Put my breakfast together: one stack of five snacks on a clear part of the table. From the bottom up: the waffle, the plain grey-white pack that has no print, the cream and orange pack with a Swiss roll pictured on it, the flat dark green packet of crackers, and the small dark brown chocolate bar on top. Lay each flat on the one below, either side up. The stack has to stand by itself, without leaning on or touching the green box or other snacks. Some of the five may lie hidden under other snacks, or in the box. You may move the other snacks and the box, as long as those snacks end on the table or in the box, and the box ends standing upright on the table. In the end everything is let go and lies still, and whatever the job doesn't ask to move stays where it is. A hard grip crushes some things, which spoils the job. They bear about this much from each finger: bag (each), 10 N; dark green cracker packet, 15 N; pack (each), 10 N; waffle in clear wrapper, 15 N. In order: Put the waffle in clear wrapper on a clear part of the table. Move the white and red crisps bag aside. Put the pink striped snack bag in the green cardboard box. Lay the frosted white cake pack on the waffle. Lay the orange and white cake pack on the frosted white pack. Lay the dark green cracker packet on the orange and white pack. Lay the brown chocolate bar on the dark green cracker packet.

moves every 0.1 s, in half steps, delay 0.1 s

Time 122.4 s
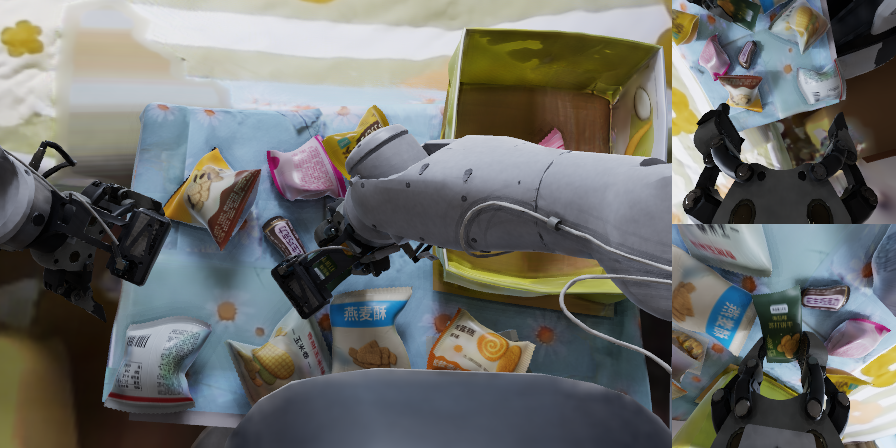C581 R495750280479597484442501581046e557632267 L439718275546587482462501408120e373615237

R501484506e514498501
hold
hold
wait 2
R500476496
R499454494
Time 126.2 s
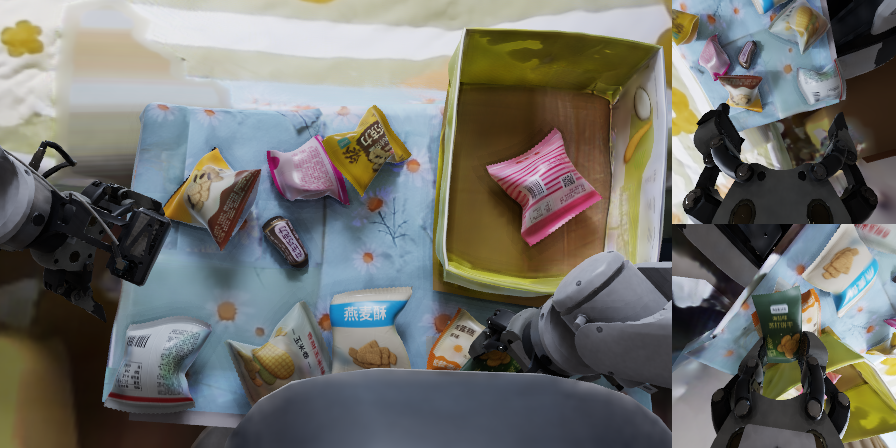C581 R539732246477596484434497575046e608616243 L439718275546587482462501408120e373615237

R500500500500498500520
R500500500500500500514
hold
hold
hold
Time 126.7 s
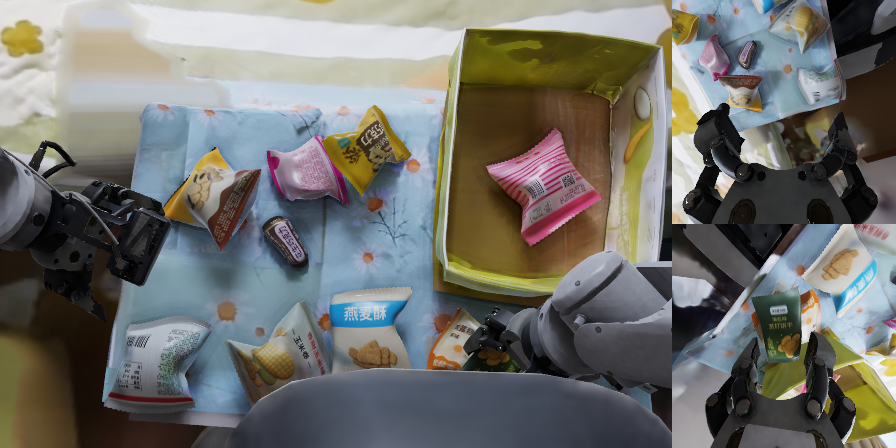C581 R539732246477596483433497575065e607615243 L439718275546587482462501408120e373615237

hold
R500476502
R500452502
R487438511502508498500
R476434519504518498500
R463466528504526496500
R453498533501532494500
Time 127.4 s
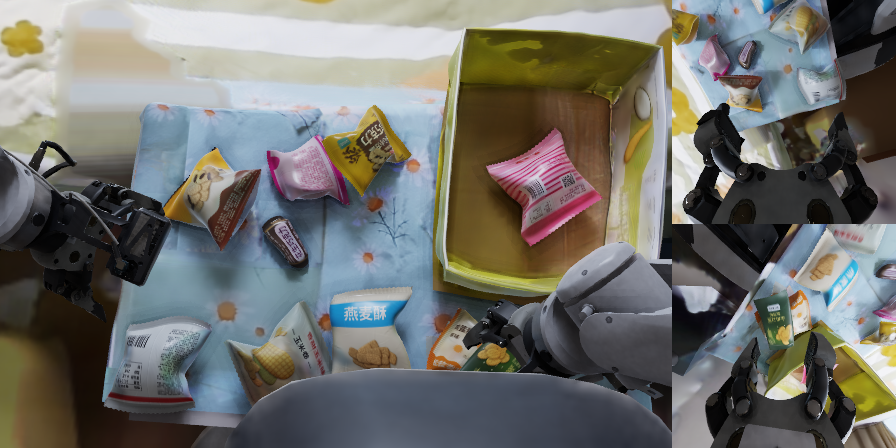C581 R535721248477596485442499581065e607609241 L439718275546587482462501408120e373615237

R451518529499532494500
R451522527499532494500e459526547
R452522525499534494500e462530542
R448520526500534496500
R448520526500534496500
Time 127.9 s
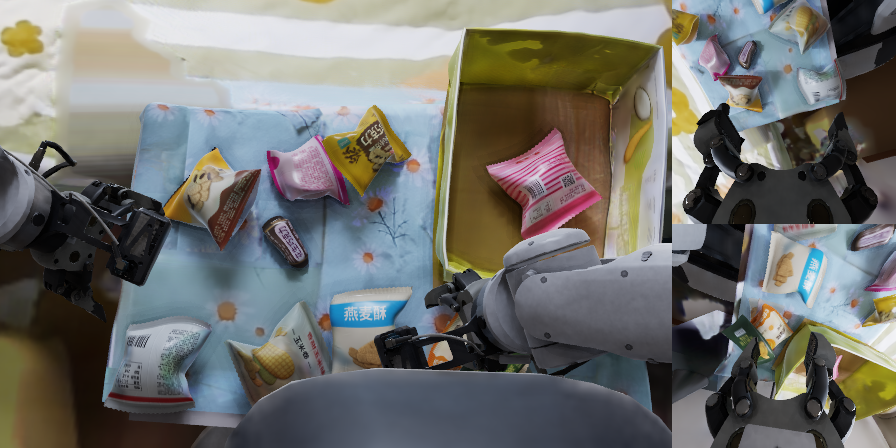C581 R524725256479597493471501596065e597612251 L439718275546587482462501408120e373615237

R449520528500534496500
R448522526500534498500
R448522526500534498500
R448522524498534500500e469548525
R446520526500534500500e468550523
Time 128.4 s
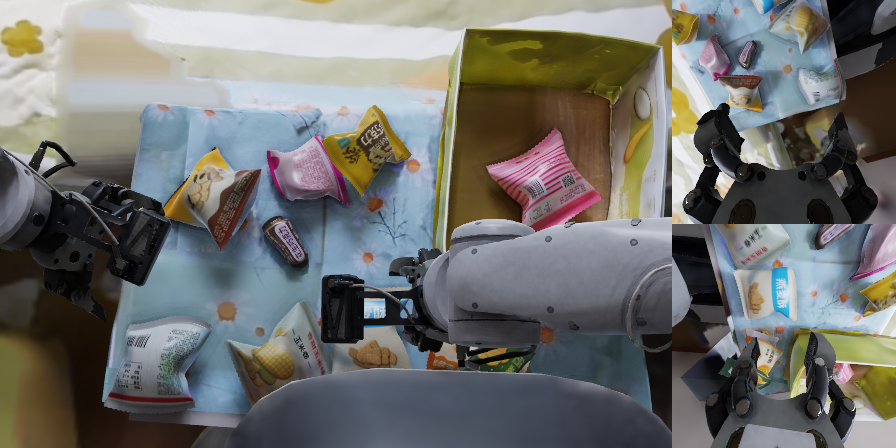C581 R511730264480598500504501600065e587619259 L439718275546587482462501408120e373615237

R446520526500536500500
R444520524500536502500
R446520524498536502500
R446520524498536502500
R447520528500536502500
